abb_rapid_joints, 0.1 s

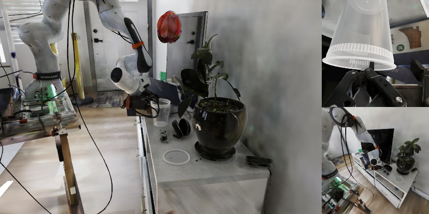R joints -40 36 3 -126 101 133 -165, 510 -209 132, 69 39 -61, -53 84 -6, 66. Camera -1 -1367 567, 41 84 -35, 90 -44 0
MoveAbsJ [-40.0,36.3,3.0,-126.5,101.2,133.5,-165.4], vmax, fine, tool0;
g_MoveTo 65.9;

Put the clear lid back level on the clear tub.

MoveAbsJ [-39.9,35.9,3.0,-127.1,101.4,133.5,-165.4], vmax, fine, tool0;
g_MoveTo 66.3;
